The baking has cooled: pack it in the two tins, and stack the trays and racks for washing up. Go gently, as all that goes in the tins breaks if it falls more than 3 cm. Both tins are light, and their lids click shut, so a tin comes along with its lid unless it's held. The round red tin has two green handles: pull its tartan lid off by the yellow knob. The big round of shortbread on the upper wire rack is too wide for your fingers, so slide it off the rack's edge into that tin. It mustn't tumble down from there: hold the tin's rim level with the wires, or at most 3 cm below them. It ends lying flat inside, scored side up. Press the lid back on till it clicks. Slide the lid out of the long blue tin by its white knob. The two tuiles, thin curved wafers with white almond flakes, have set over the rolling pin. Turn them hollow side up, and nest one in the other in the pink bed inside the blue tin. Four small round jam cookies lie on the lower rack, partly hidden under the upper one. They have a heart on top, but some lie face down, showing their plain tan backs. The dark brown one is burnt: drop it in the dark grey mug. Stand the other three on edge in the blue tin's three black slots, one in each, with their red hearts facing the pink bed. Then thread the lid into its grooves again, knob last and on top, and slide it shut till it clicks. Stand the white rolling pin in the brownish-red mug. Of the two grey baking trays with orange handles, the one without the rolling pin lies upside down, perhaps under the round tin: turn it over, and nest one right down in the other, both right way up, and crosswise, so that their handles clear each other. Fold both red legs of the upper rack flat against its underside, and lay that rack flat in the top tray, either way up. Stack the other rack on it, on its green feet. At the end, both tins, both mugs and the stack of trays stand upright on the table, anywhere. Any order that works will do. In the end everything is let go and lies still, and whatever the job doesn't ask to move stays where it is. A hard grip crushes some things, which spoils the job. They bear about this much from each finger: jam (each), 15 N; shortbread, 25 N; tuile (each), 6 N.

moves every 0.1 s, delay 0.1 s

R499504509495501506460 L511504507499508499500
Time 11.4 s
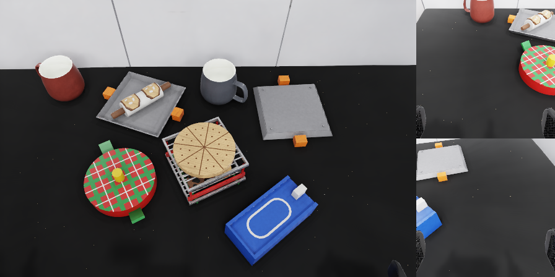C557 R574609268515547587598503482100 L414611273499549587600501500100

R499508518490503511460 L523509514498516497500
R495514533482506518460 L546512524498528495500
R492517543477510521470 L563513531498537492500
R488517546476512520483 L576510531499541490500
R489509535485510513495 L555504521500527492500
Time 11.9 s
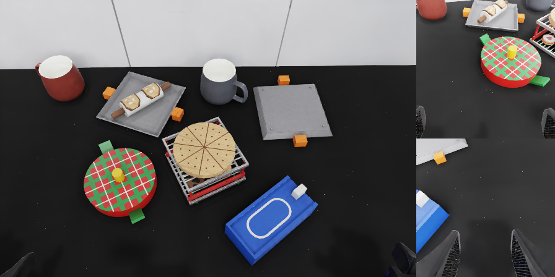C557 R572616278509569572595517473039 L429617280530552580595495468100

R483509537485512512500 L556502519501525492500
R478513542482517509500 L566504520502524493500
R472517548479520507500 L579508522502526493500
R462523549481522503500 L583509522505519496500
R456527548482524500500 L580512522507513499500
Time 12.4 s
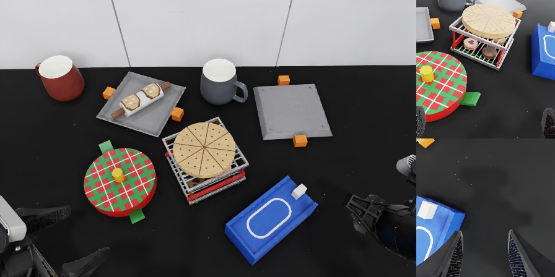C557 R563623294508588547584520449036 L457621287564549559573487432100

R455528542486524496500 L580517518509508503500
R458528534488523494500 L580519515511505506500
R468522522492518493500 L577524510511502508500
R478516515495514493500 L576528503508501509500
R490508508497508495500 L570526494503501507500
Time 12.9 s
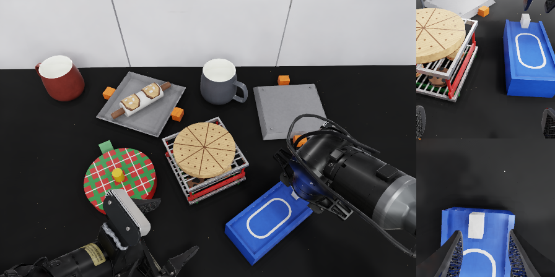C557 R545634309521595525565505424036 L490632292567551554563500422100

R498503504499504496500 L562525488499501505500
R501501501499502497500 L546519487495501502500
R502501501499501497500 L533513487494501501500
R502500501 L519506492496500500500
R502500501 L510503494
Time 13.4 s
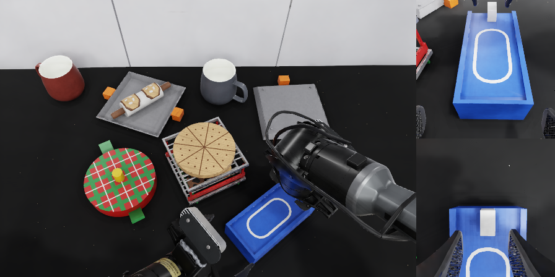C557 R542636310524594522562503421036 L511641288565556552562501421100

R502500501 L505502496
L504502497
L504501497
L504501498
L503501498
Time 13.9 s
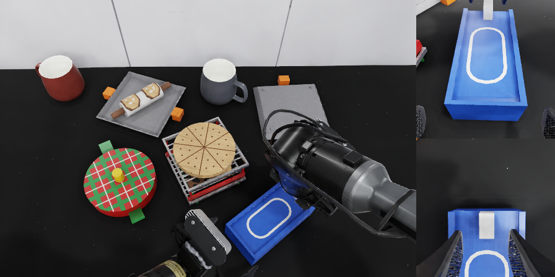C557 R543636310526594522562501421036 L512642287565557551562500422100

L502501498
hold
hold
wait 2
R503509501 L505505506
R506517503 L511510511
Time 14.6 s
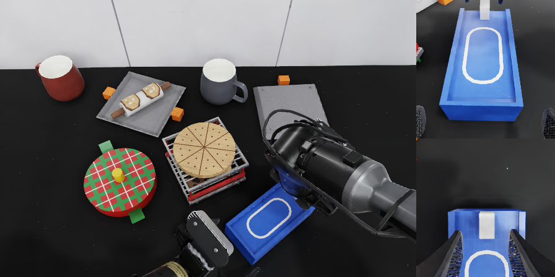C557 R543636310527594522562501421036 L513642286565557551561500421100

R506522504 L514513515
R507523505 L514512516
R505515503 L512510515
R504509502 L511509513
R503505501 L510507512
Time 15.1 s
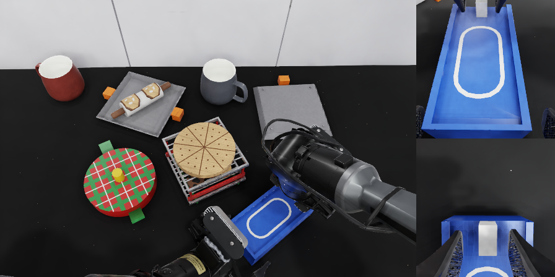C557 R544642312527594522562501422036 L519648290565558550561501421100

R503504500 L509507511
R503504499 L505504509
R503504499 L502501506
R503503499 L500499504
R501502500 L499499504
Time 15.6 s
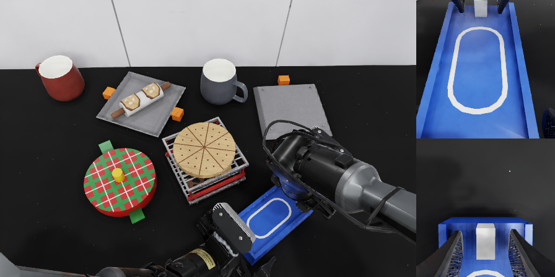C557 R545643311527594521562500421036 L522650292565558550561501421100

L499499504
L499499504
L499499503
L499499502
hold
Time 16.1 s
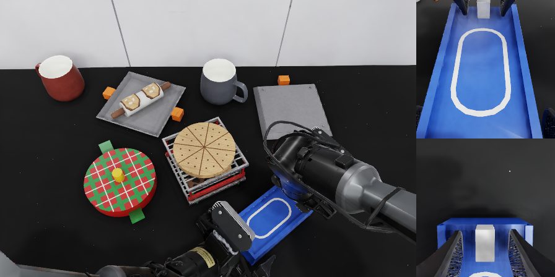C557 R545643312527594521562500421036 L522650293565557550561500421100

hold
hold
hold
R500500500500501500464 L500500500500500500472
R500500500500501500464 L500500500500500500472
R500500500500500500480 L500500500500500500485
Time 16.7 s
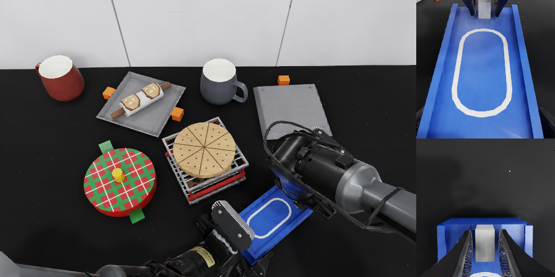C557 R545643312527594521562501421017 L522650293565557550561500421083

R500500500500500500487 L500500500500500500493
R500499500500500500487 L500500500500500500493
R500499500500500500487 L500500500500500500493
R504500503
R508500507
R515499513
R522499517
R533499526
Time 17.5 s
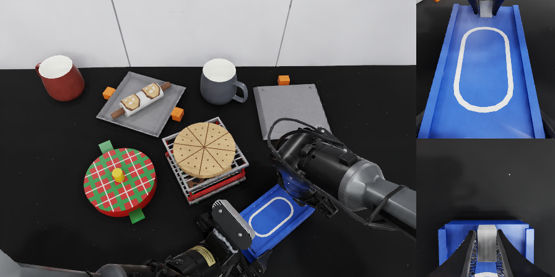C557 R547643313526594521561501421014 L522650294565557550561500421080

R539499531
R542499534
R542498534
R542497535
R542497535
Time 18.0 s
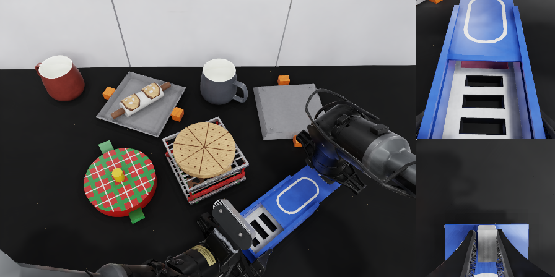C557 R562644324526594520560500420014 L522650294565557550561500421080

R541496536502498499490
R540495535502498499490
R536494531502498499490
R533495527
R533498513502502500490
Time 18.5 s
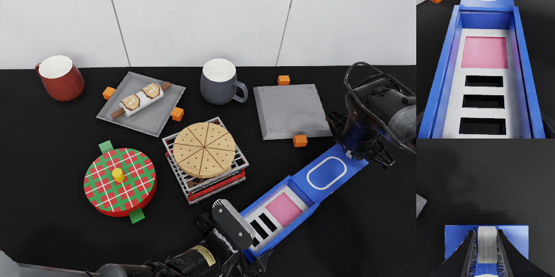C557 R579644336528594519560499420014 L522650294565557551561500421080

R534502502502506501490
R536505493502509501490
R537508487501510501490
R526513489501507501490 L500497500
R516515495501504501490 L500494500
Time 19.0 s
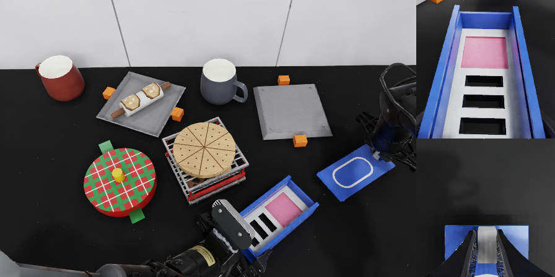C557 R595647335530594517551499414014 L522650294565557551561500421080

R507516500 L501493497
R502516502 L503492495
R501510502 L506492492
R500504502 L508492489
R500500502 L510493488
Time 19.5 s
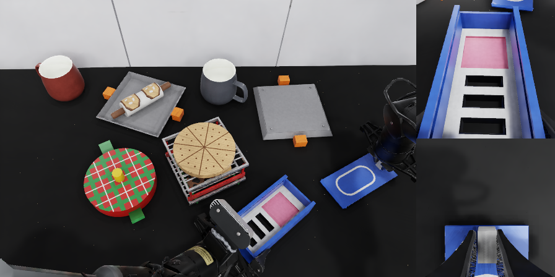C557 R597653334529594516549500413014 L521649293563558551563500423080

R500498502 L511493487501503499490
R500498502 L512493486501503498490
R500498501 L513493486501503498490
R500498501 L513494486501503498490
L513494487501502498490
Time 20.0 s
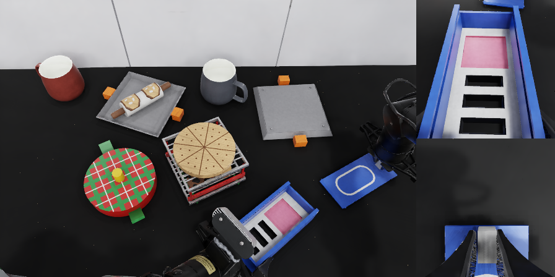C557 R597653334529594517549500413014 L522649289563559551563500422080

L512498491
L511502493
L510502495
L509501495
L509500495
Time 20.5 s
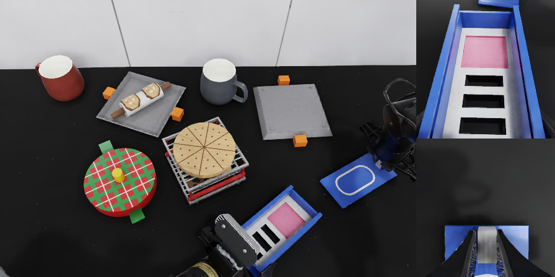C557 R597653334529594517549500413014 L523650288563558552563500423080

L508500495
L508500495
L508500495
L507500495
L505499496
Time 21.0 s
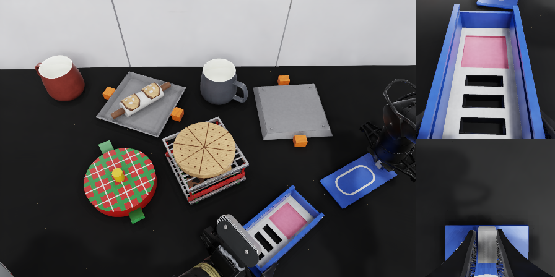C557 R597653334529594517549500413014 L524650288564557552563500422080

L503499497
L502499497
L501499498
hold
hold
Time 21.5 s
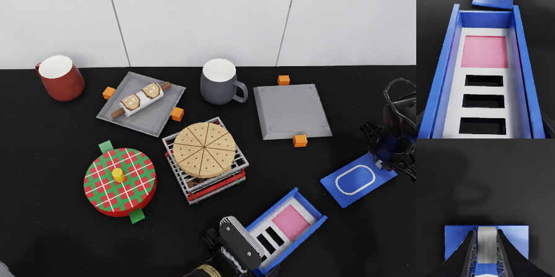C557 R597653334529594517549500413014 L525650287565557551562500422080

hold
R500500500500500500531 L500500500500500500521
R500500500500500500531 L500500500500500500521
R500500500500500500522 L500499501501500500513
L499498503
R497490498 L492492498
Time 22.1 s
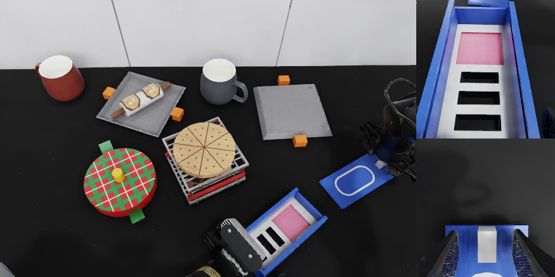C557 R597653334529594517549500413043 L525650286565558549561499421099

R493480496 L485486493
R489476495 L479482488
R484475496500498500500 L475481487
R466478504502492501500 L475484491501500502500
R450479511504486501500 L475488495500501503500
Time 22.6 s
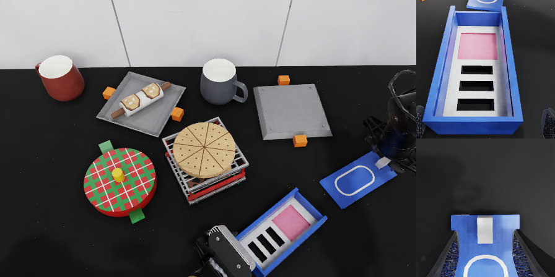C557 R595646333530593519550502413043 L520645281566557549560499420099

R432481518507479500500 L474493502500510506500
R421481521508475499500 L472498505500517510500
R415481523510473497500 L468502504502527515500
R415480524511473496500 L466504499503534519500
R415477526513473496500 L462508495505536524500
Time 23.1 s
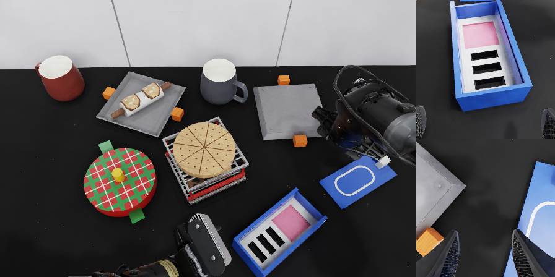C557 R567639339523591535574507433043 L510641281569564534542504409099

R415477526513473496500 L458512494506536527500
R414479524513473495500 L453514499508532531500
R413483523512473494500 L451513503510529532500
R413484522512473494500 L450510511512526534500
R412484521512472494500 L449509517513524535500
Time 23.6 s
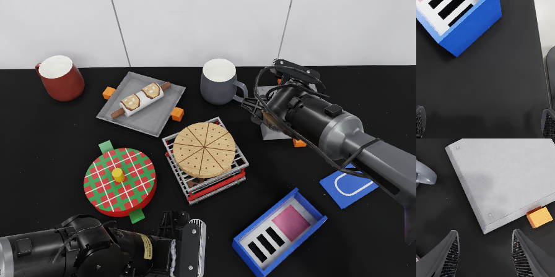C557 R532630349510581558594511468043 L493645280549587511487520403099

R412485520513471494500 L450505523515521536500
R411487520513470493500 L452503526516520536500
R417490518513471493500 L457500529517520537500
R423494515513472494500 L463497528517520536500
R440498511511478496500 L471495526517522536500
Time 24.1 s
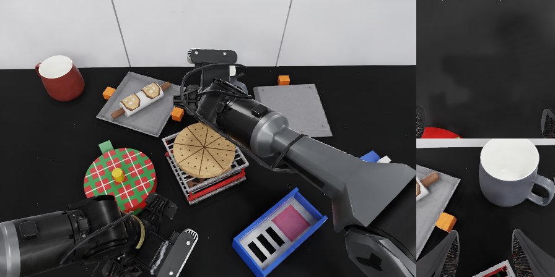C557 R498625358490570571600506508043 L474646290508597523447523419099

R454500508508483497500 L477493524516523536500
R472501504505490498500 L484494518514522533500
R484500502503494499500 L490496514512521529500
R491500501502497499500 L494498508508516522500
R492499500501497499500 L496500505505512517500
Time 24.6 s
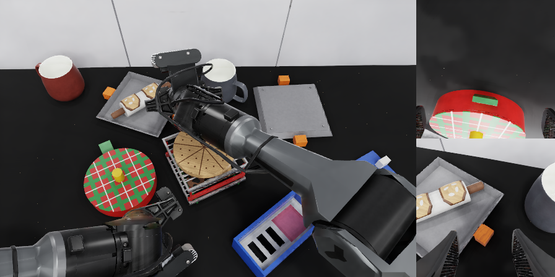C557 R485625360480564574597502525043 L468643298477585547416507446099

R493500500 L497500502502507510500
R493500500 L497501501501503506500
R495501500 L497501500500501503500
R496501500 L497501500
R497500499 L497501500
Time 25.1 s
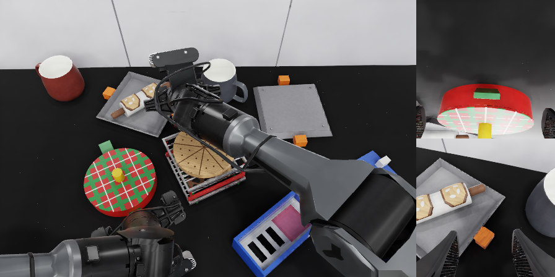C557 R484625361479564574596500527043 L468643299474582550413502451099

L497501500
L498501500
hold
hold
hold
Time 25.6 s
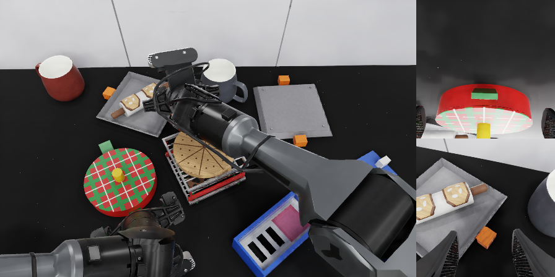C557 R484625361479564574596500527043 L468643299473582550413501451099

hold
L500500500500500500460
L500500500500500500460
L497508505500500500465
L494516511500500501484
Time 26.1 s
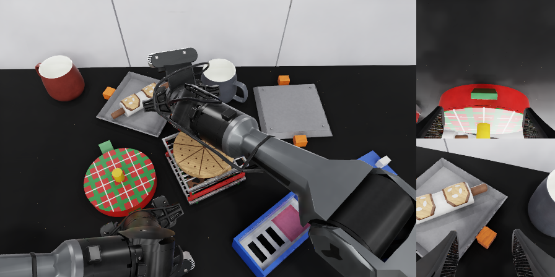C557 R484625361479564574596500527043 L468643299472582550413500451055

L494521512500501500495
L493522512
L494519510
L495517509
L496512506
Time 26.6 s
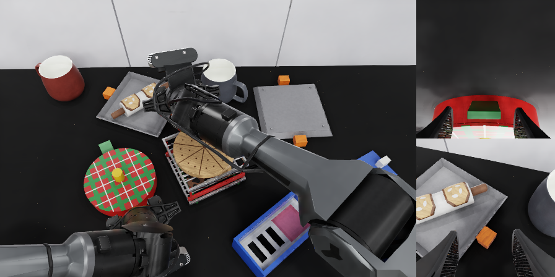C557 R484625361479564574596500527043 L465650303472581551412499453051

L498508503
L499505501
L499504500
L499503500
L498503500
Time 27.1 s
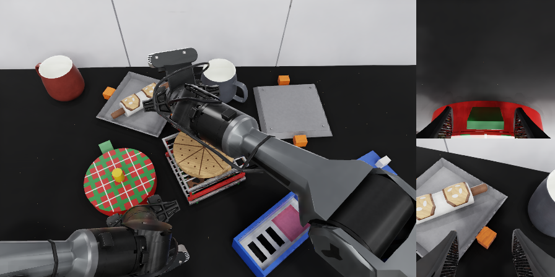C557 R484625361479564574596500527043 L465652304472582551412499453051

L499503499
L499502499
hold
hold
hold
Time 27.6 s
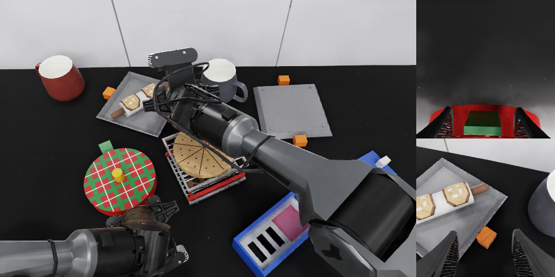C557 R484625361479564574596500527043 L465652304473582550412500452051

hold
L500499500500500500460
L500499500500500500460
L500499500500500500465
L500499500500500500476
L500499500500500500475
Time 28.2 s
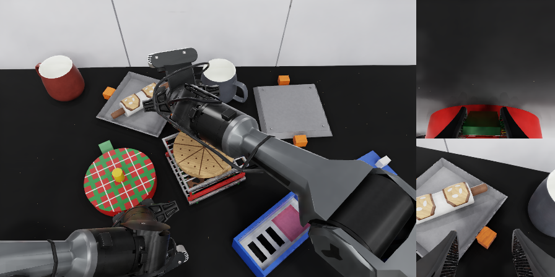C557 R484625361479564574596500527043 L465652304473582550412500453026

L500500500500500500475
L500491500
L500482500
L497474504501495498490
L494468508502491496490
L485463515504481491490
L478460520506473487490
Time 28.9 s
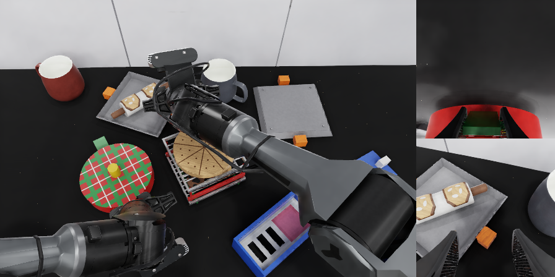C557 R484625361479564574596500527043 L463645306473583549416505445026

L477461522507468483490
L478464522507466480490
L480466523508465477490
L481466524508463475490
L480466524509462474490
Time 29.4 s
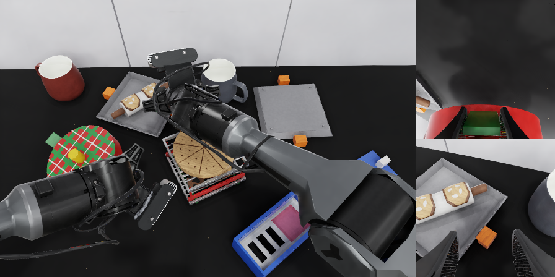C557 R484625361479564574596500527043 L455634315474586544450527418026

L479467523509461474490
L478469521509461475490
L479470520509461475490
L479471519508461474490
L479472518508461474490
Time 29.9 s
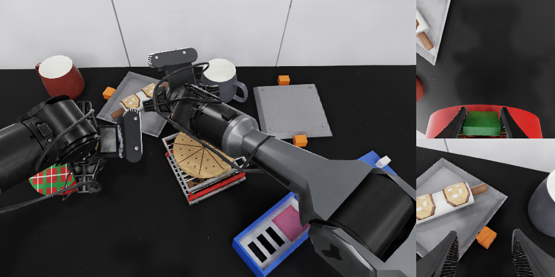C557 R484625361479564574596500527043 L446624324480589541513544411026

L479474518508461474490
L480475517508460475490
L481477517507460475490
L482478516507460474490
L484481516506460474490
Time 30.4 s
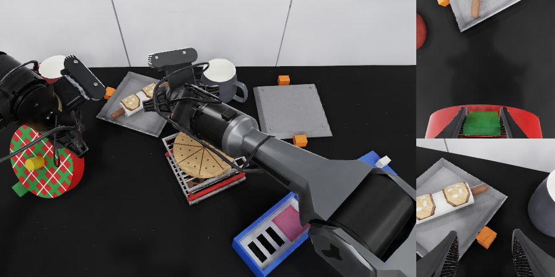C557 R484625361479564574596500527043 L437616331487591539571536440026

L485483516506461474490
L487486517505461474490
L488489518504461473490
L490491519502460473490
L492493519502460473490
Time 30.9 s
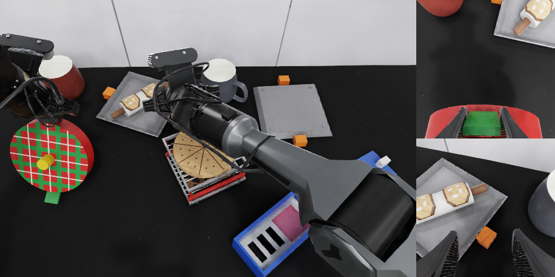C557 R484625361479564574596500527043 L429613337495592538599509493026

L494495520501461472490
L495497519500461472490
L498500521498461472490
L500502521497461472490
L504505521495462471490
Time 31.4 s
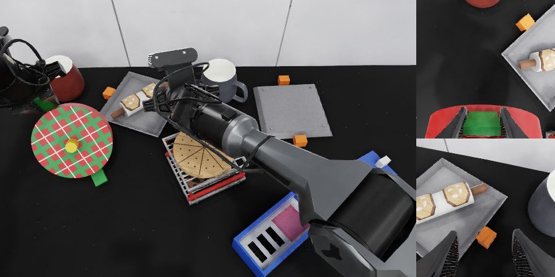C557 R484625361479564574596500527043 L426615344506594535585477548026

L506507521494462471490
L510510522492462471490
L514512522491463471490
L520515522488464471490
L525517522486464470490
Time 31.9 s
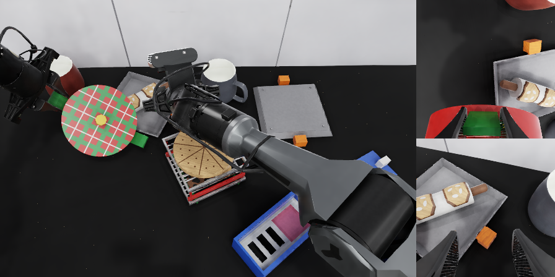C557 R484625361479564574596500527043 L427623352521593528536465587026

L530518521486468472490
L534518519486472474490
L542517520487475476490
L550517523487476476490
L560513520490482479490
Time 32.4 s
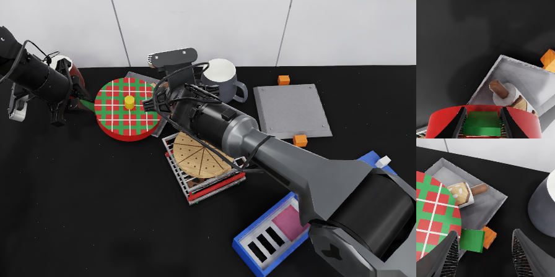C557 R484625361479564574596500527043 L438636358540590519487486598026

L566509515492488481490
L557502508496495486490
L546498503498499490490
L529496501499500494490
L518496501500500496490
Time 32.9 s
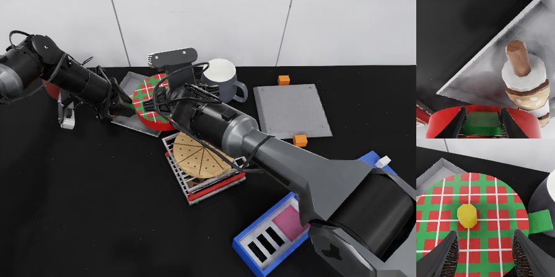C557 R484625361479564574596500527043 L458641361553583516473499596026

L511495501500500497490
L509495502
L510495502
L509495502
L508495501
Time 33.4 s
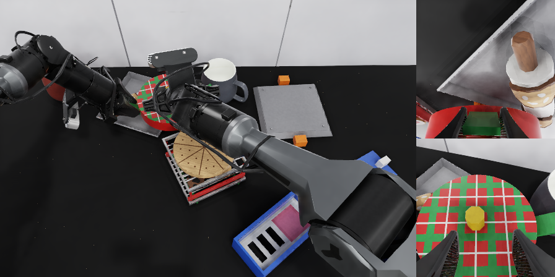C557 R484625361479564574596500527043 L459641362554583516473499596026

L506495501
L503495501
L501495502
L500495502
L500496501
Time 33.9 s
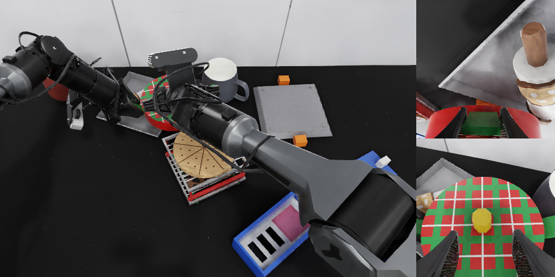C557 R484625361479564574596500527043 L461641361555582515473501596026

L500497500
L499498500
hold
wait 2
R497508507
R493516515500500499500
